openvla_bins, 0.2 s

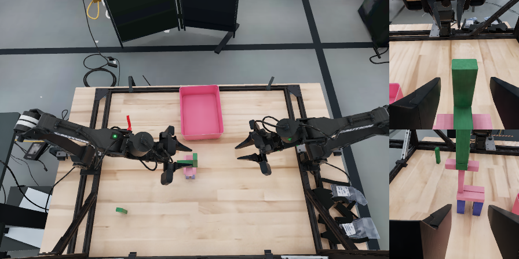R 153 80 848, -87 31 39, -13 -90 42, 33. L -21 92 817, 91 17 38, 1 91 -42, 45. Camera 1036, -1 -42 -91

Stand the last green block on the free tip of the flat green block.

128 128 128 128 128 128 103 111 129 126 134 125 136 144
